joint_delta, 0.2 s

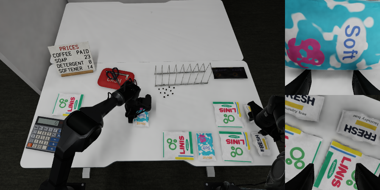R joints -26 89 -57 -11 54 51, 258 -470 143, 7 -21 -98, -94 -33 0, 51. L joints -34 134 -99 2 61 57, 374 61 21, 1 4 -100, -100 4 -1, 52. Camera 14 -7 861, 48 2 -88, 0 -100 -2

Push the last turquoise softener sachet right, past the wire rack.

R500500500500500500501 L466544426464515473500
